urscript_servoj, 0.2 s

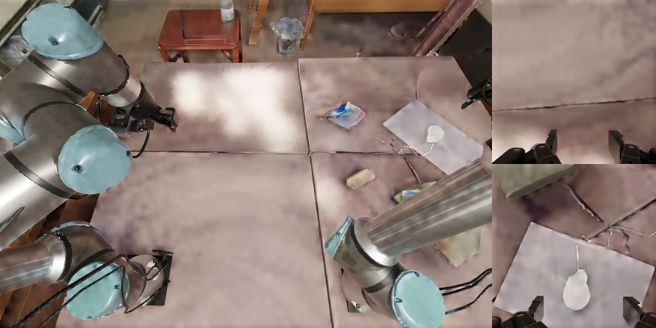R joints 42 -66 78 -102 -90 -15, 541 -760 218, 0 0 -100, 54 84 0, 87. L joints 54 -110 115 -105 -84 -30, 410 265 297, 21 -2 -98, 9 100 0, 61. Camera 80 12 756, 43 2 -90, 2 -100 -1
servoj([0.7404, -1.1481, 1.3642, -1.7864, -1.5715, -0.2635]) # right
rq_move(1) # right
servoj([0.9382, -1.9248, 2.0085, -1.8369, -1.4632, -0.5303]) # left
rq_move(78) # left

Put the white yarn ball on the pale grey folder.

halt
